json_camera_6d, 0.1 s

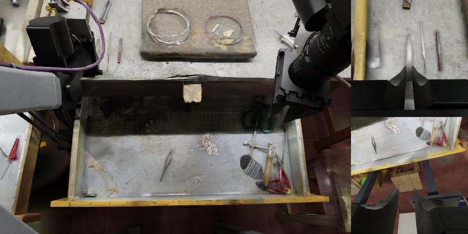R 199 -8 442, -1 31 95, 97 23 -7, 27. L -214 -155 605, 1 -58 81, 100 3 0, 9. Camera 531, 2 -37 -93
{"right": {"position": [0.199, -0.008, 0.442], "rotation": [0.244, -0.920, 0.307, 0.970, 0.234, -0.070], "gripper": 0.027}, "left": {"position": [-0.214, -0.155, 0.605], "rotation": [0.025, -0.811, -0.585, 1.000, 0.027, 0.005], "gripper": 0.009}}

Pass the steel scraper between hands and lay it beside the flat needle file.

{"right": {"position": [0.201, -0.008, 0.441], "rotation": [0.242, -0.923, 0.300, 0.970, 0.230, -0.075], "gripper": 0.028}, "left": {"position": [-0.223, -0.150, 0.611], "rotation": [0.007, -0.818, -0.575, 1.000, -0.005, 0.020], "gripper": 0.000}}
